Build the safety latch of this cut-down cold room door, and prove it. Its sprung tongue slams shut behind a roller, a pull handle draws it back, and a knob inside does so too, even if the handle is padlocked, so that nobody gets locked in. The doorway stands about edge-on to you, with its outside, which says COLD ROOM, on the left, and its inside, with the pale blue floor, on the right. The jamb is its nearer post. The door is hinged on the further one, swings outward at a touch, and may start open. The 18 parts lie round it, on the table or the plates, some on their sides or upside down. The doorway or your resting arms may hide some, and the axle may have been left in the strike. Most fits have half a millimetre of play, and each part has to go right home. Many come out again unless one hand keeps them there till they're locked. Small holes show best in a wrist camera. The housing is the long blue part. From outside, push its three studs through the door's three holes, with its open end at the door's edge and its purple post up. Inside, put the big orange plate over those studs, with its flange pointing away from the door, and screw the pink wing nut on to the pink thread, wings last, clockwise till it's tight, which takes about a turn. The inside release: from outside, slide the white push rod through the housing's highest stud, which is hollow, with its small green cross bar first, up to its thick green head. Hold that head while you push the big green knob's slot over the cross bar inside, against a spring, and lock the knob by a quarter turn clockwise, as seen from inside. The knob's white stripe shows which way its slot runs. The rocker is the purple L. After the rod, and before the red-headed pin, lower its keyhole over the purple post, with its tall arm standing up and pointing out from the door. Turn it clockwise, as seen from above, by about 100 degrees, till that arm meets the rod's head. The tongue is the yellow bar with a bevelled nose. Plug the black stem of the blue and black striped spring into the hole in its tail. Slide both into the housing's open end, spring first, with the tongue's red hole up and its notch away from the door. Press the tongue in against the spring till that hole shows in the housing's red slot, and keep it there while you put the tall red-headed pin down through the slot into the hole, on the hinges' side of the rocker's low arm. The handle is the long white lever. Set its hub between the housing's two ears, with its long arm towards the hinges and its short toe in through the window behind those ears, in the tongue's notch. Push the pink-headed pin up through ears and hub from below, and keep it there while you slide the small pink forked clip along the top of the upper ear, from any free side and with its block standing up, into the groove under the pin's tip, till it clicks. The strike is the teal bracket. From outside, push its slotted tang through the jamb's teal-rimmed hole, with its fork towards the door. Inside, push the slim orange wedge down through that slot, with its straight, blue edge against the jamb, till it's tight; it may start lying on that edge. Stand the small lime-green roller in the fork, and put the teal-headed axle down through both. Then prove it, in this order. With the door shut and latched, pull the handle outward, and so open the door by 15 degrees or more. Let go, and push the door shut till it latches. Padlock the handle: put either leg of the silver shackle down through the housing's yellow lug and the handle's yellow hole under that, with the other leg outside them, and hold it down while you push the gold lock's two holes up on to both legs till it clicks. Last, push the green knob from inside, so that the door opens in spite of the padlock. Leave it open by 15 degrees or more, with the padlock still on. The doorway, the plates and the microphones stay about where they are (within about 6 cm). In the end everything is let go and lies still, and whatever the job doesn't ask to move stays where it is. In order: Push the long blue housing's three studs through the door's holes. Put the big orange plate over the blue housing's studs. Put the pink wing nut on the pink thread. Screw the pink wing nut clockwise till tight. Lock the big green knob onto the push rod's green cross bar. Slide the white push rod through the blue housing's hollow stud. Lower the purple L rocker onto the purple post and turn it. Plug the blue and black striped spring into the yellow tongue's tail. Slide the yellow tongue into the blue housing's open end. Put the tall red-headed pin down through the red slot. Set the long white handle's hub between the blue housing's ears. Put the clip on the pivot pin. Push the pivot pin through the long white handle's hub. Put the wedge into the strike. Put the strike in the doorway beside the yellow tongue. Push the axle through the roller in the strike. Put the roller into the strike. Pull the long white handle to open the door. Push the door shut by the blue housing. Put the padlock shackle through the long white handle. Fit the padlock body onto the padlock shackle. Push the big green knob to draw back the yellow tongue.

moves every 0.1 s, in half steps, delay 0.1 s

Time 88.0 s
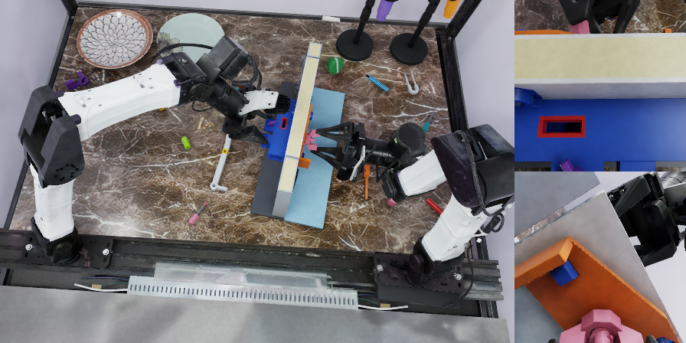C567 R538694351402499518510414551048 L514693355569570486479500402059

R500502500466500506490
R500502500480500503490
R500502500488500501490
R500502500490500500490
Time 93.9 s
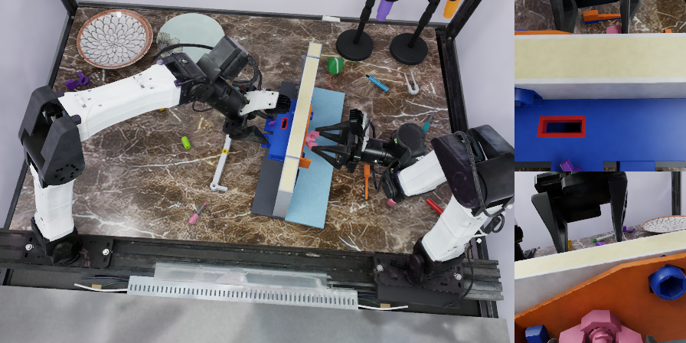C567 R538694352402498521520520596047 L514693355570570486480500402059

R500504498482498503490
R500502498486498503490
R500502498488498503490
R498502498490498502490
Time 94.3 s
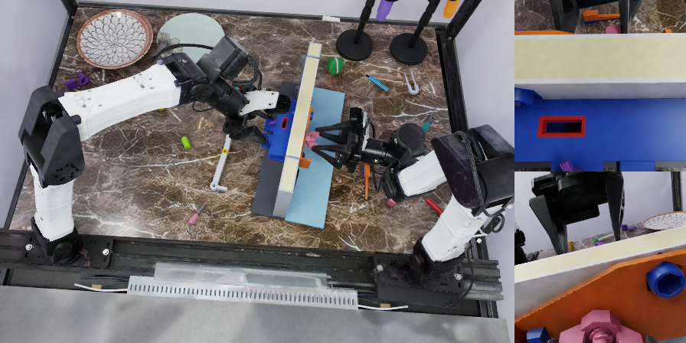C567 R538694352402498521520524595047 L514693355570570486480500402059

R498504498492498500490
R500502498
hold
hold
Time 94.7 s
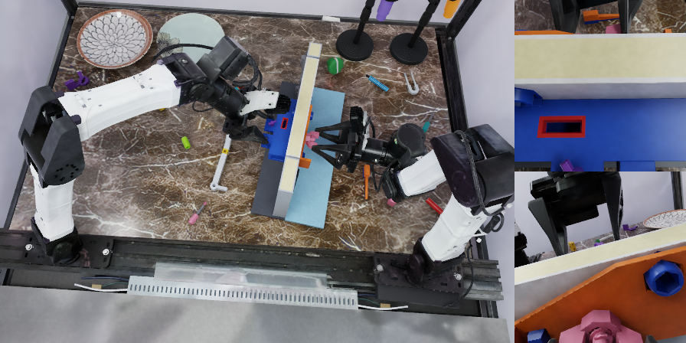C567 R538694352402498521520527594047 L514693355570570486480500402059

R500502498472498505490
R498502498448498511490
R500502498450498508490
R500502498462498506490
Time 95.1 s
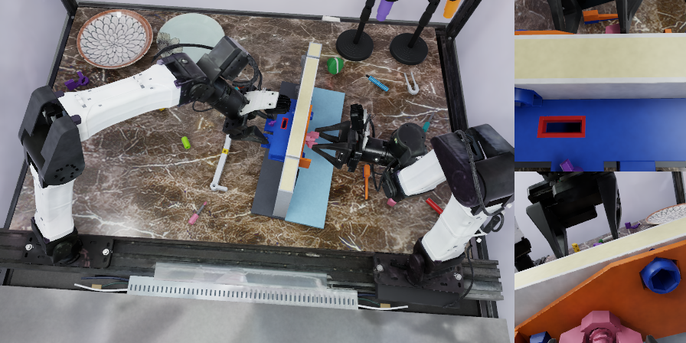C567 R538694352402498520518536592047 L514693355570570486480500402059

R500504498474500503490
R500504498480500503490
R500504498482500503490
R500504498484500503490
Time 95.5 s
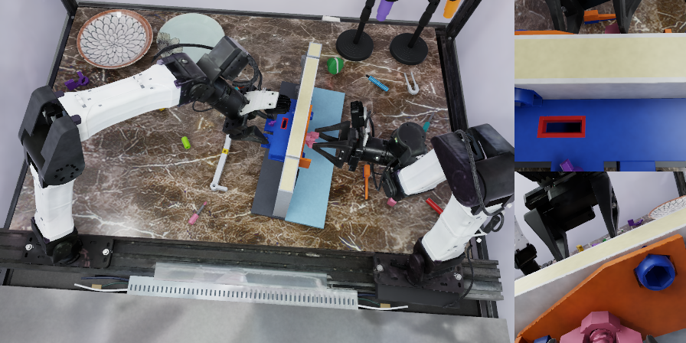C567 R538693352402498520517542589047 L514693355570570486480500402059

R500504498484500503490
R500504498488500501490
R500504498490500500490
R500504498492500500490
